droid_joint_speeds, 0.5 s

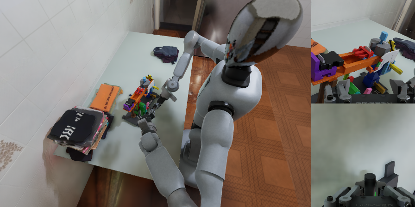R joints 6 47 -93 111 -39 -16 -12, 396 13 40, 39 63 -67, 9 70 71, 18. L joints -2 3 70 -129 -83 5 14, 383 106 269, 48 -79 -38, -74 -60 30, 67. Camera 134 540 1041, 21 -53 -82, -93 -38 0

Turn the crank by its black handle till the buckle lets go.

[-0.03, -0.07, 0.02, 0.01, -0.05, 0.04, 0.01, 1.00, 0.00, 0.00, 0.00, 0.00, 0.00, 0.00, 0.00, 0.34]
